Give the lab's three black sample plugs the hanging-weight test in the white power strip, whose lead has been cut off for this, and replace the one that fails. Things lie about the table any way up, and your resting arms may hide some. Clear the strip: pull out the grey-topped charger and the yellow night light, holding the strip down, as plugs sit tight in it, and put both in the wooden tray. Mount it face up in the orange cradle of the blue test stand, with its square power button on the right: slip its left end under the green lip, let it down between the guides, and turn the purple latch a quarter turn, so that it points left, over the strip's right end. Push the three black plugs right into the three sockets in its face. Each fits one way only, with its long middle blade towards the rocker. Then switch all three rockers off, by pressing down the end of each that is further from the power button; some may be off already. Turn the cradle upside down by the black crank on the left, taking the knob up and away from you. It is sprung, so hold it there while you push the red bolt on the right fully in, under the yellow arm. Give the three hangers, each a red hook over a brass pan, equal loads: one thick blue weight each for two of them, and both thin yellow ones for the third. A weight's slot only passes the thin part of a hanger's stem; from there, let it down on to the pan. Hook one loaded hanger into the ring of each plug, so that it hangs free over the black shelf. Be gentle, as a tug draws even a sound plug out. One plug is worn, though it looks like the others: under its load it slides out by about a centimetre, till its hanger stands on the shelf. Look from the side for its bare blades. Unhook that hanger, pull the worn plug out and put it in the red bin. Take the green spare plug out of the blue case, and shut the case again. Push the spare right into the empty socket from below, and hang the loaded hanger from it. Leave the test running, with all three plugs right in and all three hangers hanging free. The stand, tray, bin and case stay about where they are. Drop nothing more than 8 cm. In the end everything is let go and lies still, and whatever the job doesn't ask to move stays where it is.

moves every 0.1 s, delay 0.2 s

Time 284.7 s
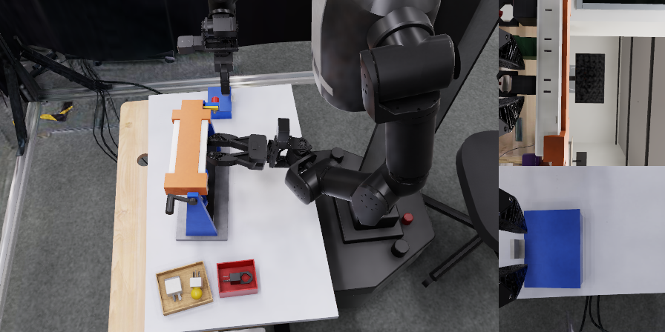C558 R480774499500600500496500600034e527671554 L466740422401486500500499600029e574704374

L498499501500500499480e496500496
L500498501501500500484e497500496
L500498500500500501489
L499498500500500501489
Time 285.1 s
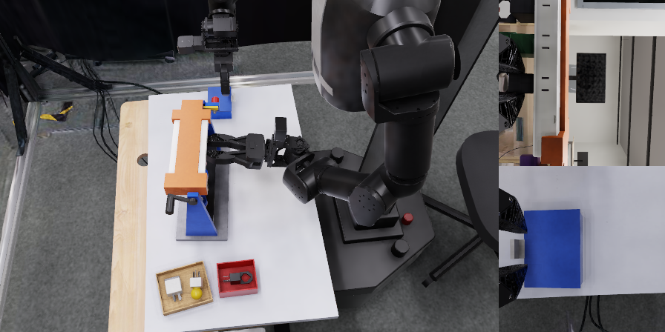C558 R480774499500600500496500600034e527671554 L465740422401487500500500600022e573704374

L499499500500500500489
L499497500
L499496500
L499494501501500502490
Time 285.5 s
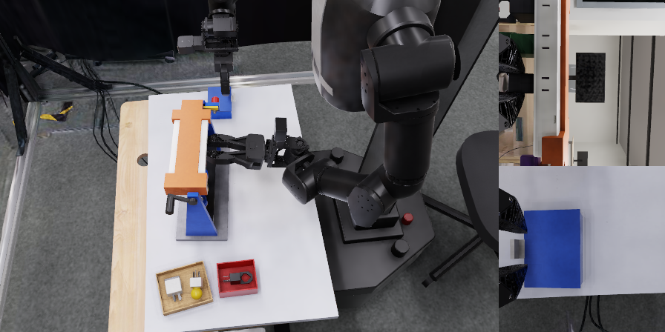C558 R480774499500600500496500600034e527671554 L465740422401486500500500600022e572704373

L498493501
L498492501e493500496
L497491501e492500494
L497491501
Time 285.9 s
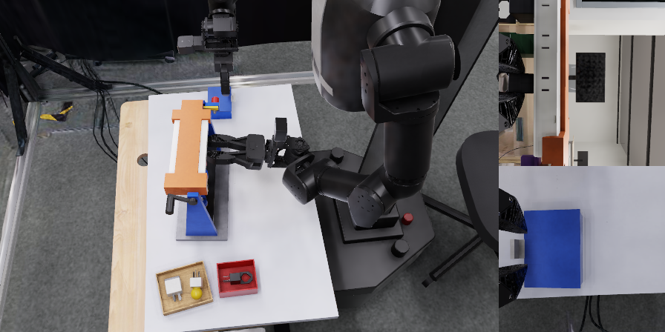C558 R480774499500600500496500600034e527671554 L465740422401487500500500600022e572704373

L497492501
L498492501
L498492501
L498492501
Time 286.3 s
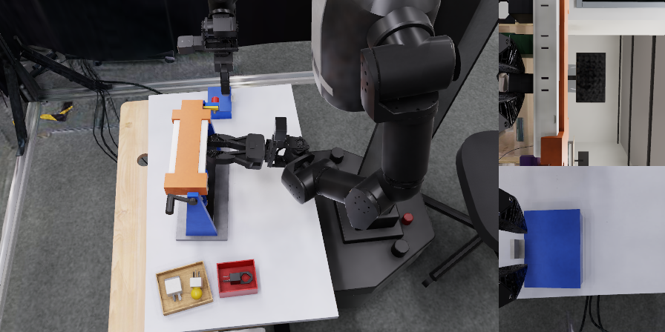C558 R480774499500600500496500600034e527671554 L465740422401487500500500600022e571703371

L498492501
L498492501
L498494501
L498494501
L498495501
L499496501
L499497501
L499498501
L499499501
L499500501
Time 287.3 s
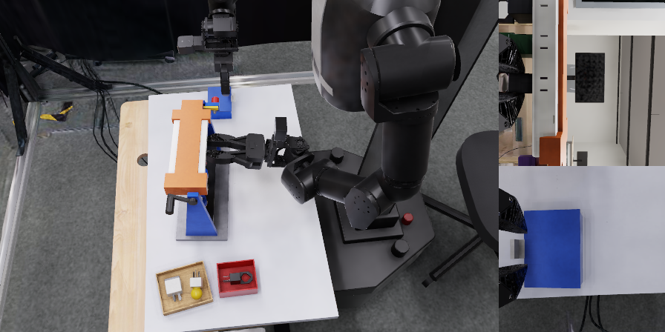C558 R480774499500600500496500600034e527671554 L465739422401486500500500600022e571703371

L499500501500500500514e495500496
L499500500500500499507e495499495
L500500501500501499505
L503506500
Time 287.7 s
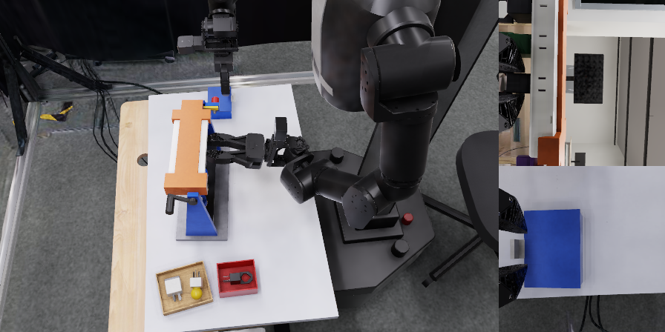C558 R480774499500600500496500600034e527671554 L464737422401484499500498600028e570704371

L503507500
L503508500
L510509500
L517509500
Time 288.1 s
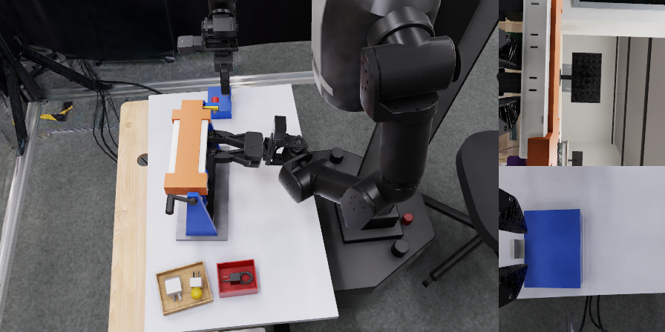C558 R480774499500600500496500600034e527671554 L464737422401484500500498600029e569703370

L525510500
L529510500
L523511484
L516511469499500499500
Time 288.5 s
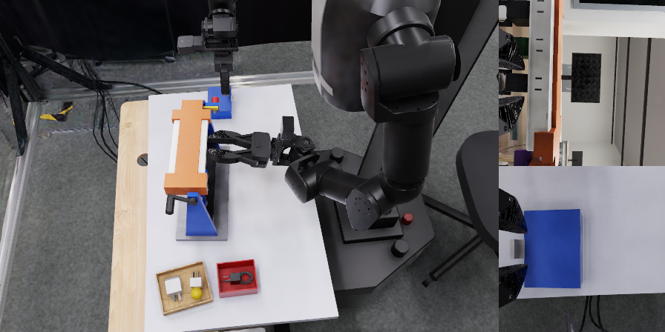C558 R480774499500600500496500600034e527671554 L470737422401484500500498600029e572703369

L506510455
L501510452498499500500
L499509460
L499509470497500500500
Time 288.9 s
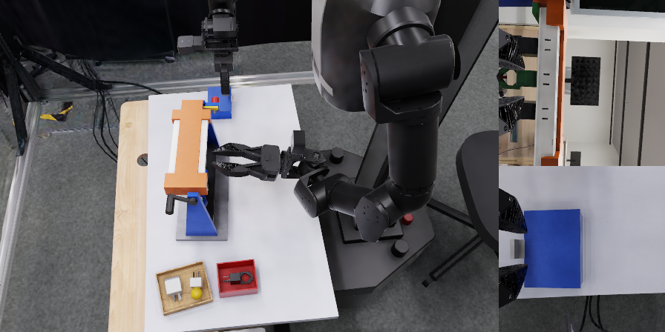C558 R480774499500600500496500600034e527671554 L474738410401483500500497600029e575701363

L500507485
L501508492
L501507498
L502507499
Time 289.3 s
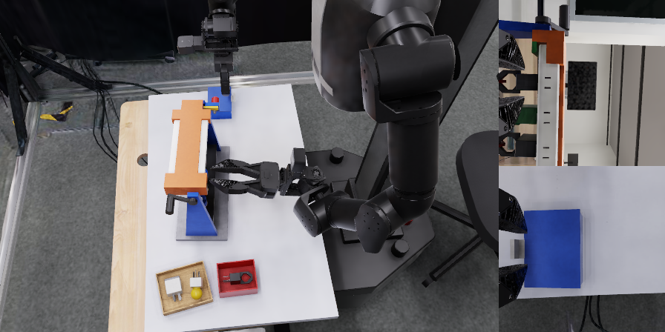C558 R480774499500600500496500600034e527671554 L474739401402481500500499600029e574700358

L502506499
L502507499
L502507499
L502507499
L501506499
L502506499
L502505500
L501505500
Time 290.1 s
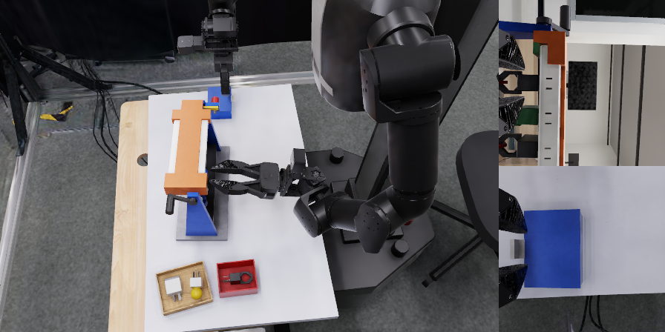C558 R480774499500600500496500600034e527671554 L474740401402481500500499600029e574700358

L501505499
L501505499
L501504500
L501504500
L501504500
L501504500
L501504500
L501504500
L501503500
L501502500
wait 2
